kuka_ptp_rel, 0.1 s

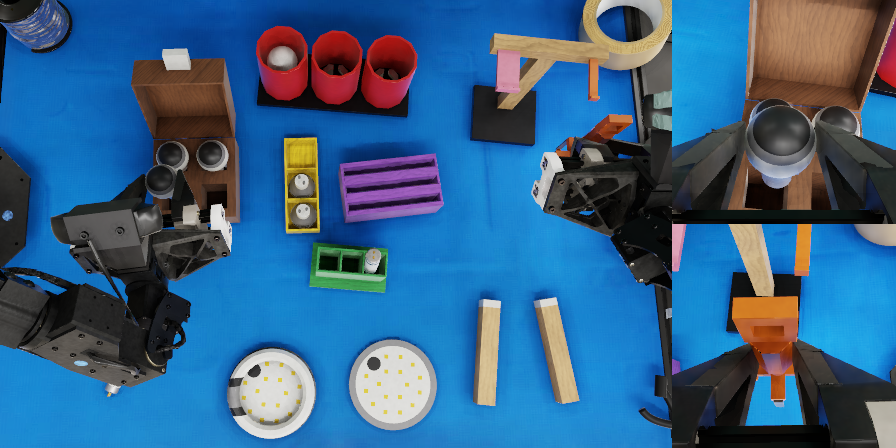R joints 30 -19 43 -40 92 130, 37 -261 186, 74 2 -68, -2 -100 -5, 17. L joints -30 14 32 49 91 -151, 16 185 117, 90 5 -43, 10 -99 10, 35. Camera -145 21 757, 17 -4 -98, -1 -100 4

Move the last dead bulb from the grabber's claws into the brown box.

R: PTP_REL {A1 -1.16, A2 1.24, A3 1.87, A4 -0.51, A5 -1.77, A6 1.23}
R: GRIP(0.0)
L: PTP_REL {A1 0.06, A2 0.19, A3 0.10, A4 0.09, A5 -0.47, A6 -0.71}
L: GRIP(0.0)
